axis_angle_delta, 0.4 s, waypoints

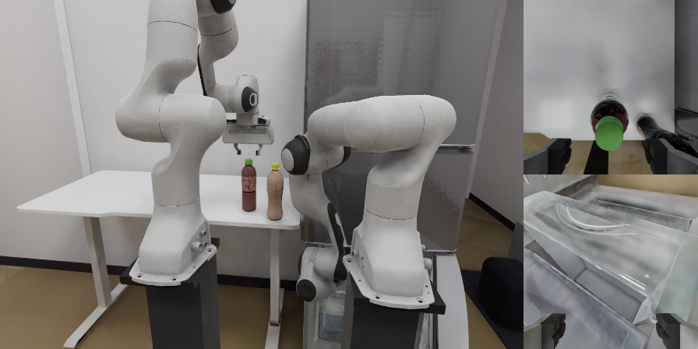R 420 -188 166, 81 -40 -43, 10 82 -57, 78. L 515 168 660, 0 0 -100, -1 -100 0, 62. Camera -703 -60 937, 95 14 -28, 14 -99 0

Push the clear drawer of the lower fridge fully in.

right position: 5.6 -0.2 -0.1; rotation: -0.67 0.16 0.72 2.4; gripper: 7.8
left position: 0.0 0.0 0.0; rotation: -0.39 -0.10 -0.92 0.1; gripper: 6.2
